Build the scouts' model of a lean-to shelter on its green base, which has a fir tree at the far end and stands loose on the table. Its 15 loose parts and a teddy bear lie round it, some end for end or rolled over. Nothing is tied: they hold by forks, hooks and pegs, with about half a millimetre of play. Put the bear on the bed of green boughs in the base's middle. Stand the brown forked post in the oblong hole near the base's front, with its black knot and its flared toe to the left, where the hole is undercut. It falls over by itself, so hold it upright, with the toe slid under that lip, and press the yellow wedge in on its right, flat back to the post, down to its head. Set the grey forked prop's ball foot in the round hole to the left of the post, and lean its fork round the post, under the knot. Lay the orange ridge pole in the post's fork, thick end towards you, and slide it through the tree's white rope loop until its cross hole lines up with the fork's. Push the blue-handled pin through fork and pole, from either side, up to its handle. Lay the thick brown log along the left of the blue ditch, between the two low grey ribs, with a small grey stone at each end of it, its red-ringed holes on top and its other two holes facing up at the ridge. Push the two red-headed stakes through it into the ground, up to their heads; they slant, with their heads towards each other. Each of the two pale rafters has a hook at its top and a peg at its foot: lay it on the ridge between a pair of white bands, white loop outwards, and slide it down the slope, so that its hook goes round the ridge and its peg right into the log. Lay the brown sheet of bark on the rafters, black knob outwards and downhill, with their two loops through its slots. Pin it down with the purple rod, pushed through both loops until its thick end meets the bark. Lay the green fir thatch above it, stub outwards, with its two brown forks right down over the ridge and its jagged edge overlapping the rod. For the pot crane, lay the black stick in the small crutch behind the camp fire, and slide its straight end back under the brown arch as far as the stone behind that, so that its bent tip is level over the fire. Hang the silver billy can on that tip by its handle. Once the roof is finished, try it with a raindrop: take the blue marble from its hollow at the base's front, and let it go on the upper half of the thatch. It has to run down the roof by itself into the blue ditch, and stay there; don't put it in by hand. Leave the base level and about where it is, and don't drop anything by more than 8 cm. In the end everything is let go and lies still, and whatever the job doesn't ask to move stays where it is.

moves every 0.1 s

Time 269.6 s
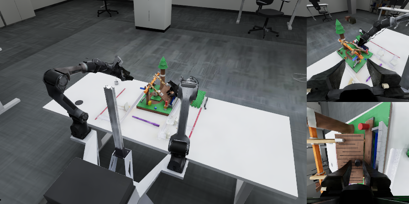C538 R530711540446573541570567474030 L464664521576553537543501410059

R516470478499496498500
R494473471499487492500
R472476465499478486500
R457479456500469480500
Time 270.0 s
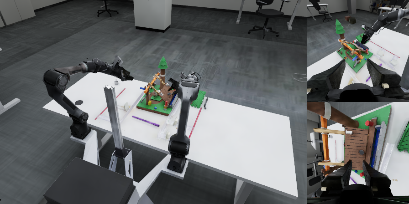C538 R529702532448578534579559485030 L464664521576553537543501410059

R448480449500463476500
R453487444500461473505
R460495442501461472505
R470507442501461472505
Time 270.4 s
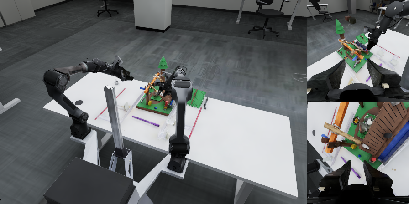C538 R512697516462591516591534524035 L464664521576553537543501410059

R476516443501461473500
R483526445501461474500
R486533446501460475500
R491535450502461477500
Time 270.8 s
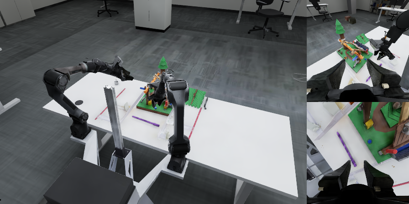C538 R504705497485599502577510563037 L464664521576553537543501410059

R494533455503461480500
R500527465503468484500
R505522474503474488500
R505521485503483492500
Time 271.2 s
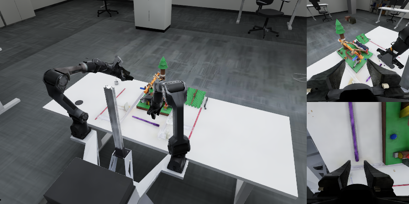C538 R503714484501600501552499586037 L464664521576553537543501410059

R502522493502490496500
R498517498502495498500
R496514499501497499500
R498509499
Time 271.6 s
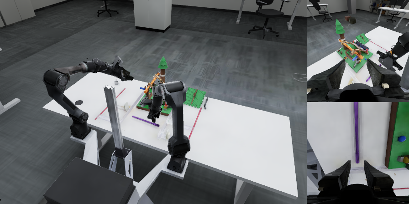C538 R503719483502600503546496589037 L464664521576553537543501410059

R500505500
R501504500
R501503499
R501503499
R501503500
R501503500
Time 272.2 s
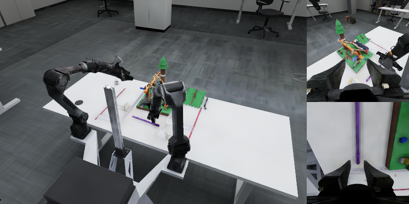C538 R503719483503600503545496589037 L464664521576553537543501410059

R501502500
hold
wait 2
R500509500
R501515500
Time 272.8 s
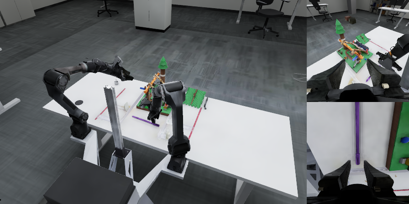C538 R503721483503600503545496589037 L464664521576553537543501410059

R501519500
R500516500
R500513501
R499510501
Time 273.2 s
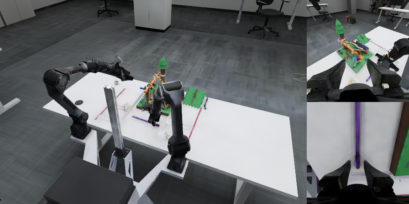C538 R503726483504600503544496590037 L464664521576553537543501410059

R499509501
R499509501
R499506500
R499505500
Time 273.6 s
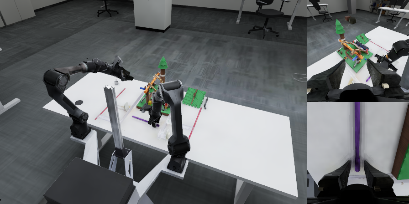C538 R503729483504600503544495590037 L464664521576553537543501410059

R499505500
R499504500500501501485
R499502500500501501485
R499501500500501501491
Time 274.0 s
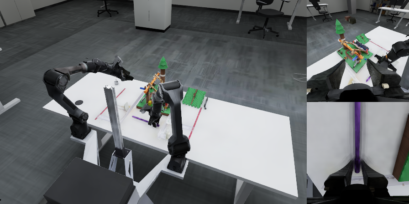C538 R503730483504600503544495590023 L464664521576553537543501410059

hold
hold
hold
hold
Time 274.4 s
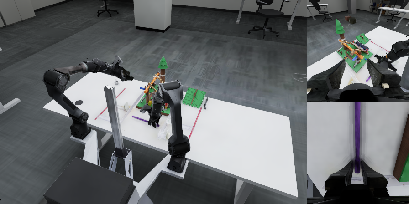C538 R503730483503600503544496590022 L464664521576553537543501410059

R500500500500501500479
R500500500500501500479
R500500500500500500488
R501500500500500500488
R500500500500500500488
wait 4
R501489500500501500490
R501477499
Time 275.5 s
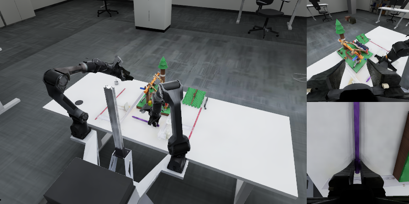C538 R503730483503600504545496589013 L464664521576553537543501410059

R497471494498509505490
R493469489496517510490
R488474487494528517490
R484480484492534521490
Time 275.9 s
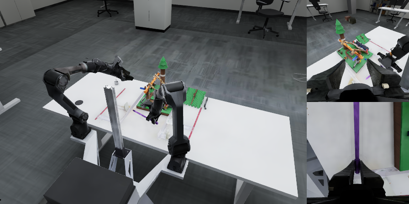C538 R501722480492600501561504579013 L464664521576553537543501410059

R483483484491538523490
R482482486491539524490
R483479492491540525490
R484477497492540525490
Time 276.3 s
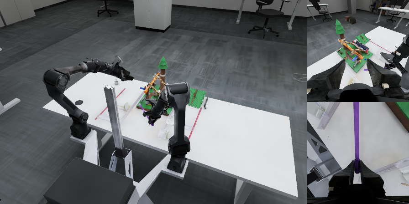C538 R496717475467594499585530543013 L464664521576553537543501410059

R487476501492539524490
R489475505493539524490
R494475509493539523490
R497475511494538523490
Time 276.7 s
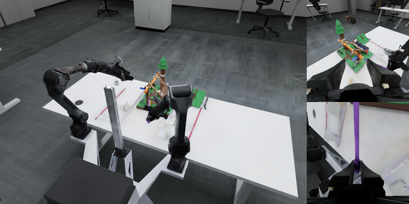C538 R493711475446583510584554501013 L464664521576553537543501410059

R500478512495532520490
R502480513497527517490
R505486516498516511490
R507490519500509506490
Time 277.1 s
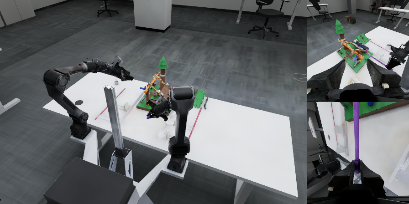C538 R494707479438575523571566476013 L464664521576553537543501410059

R506493517501503503490
R503494514
R500494508
R498494504
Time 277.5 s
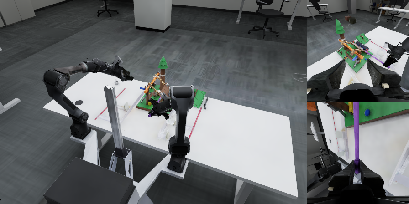C538 R496707482439575525570566474013 L464664521576553537543501410059

R497494502
R497494502
R497494502
R498496501
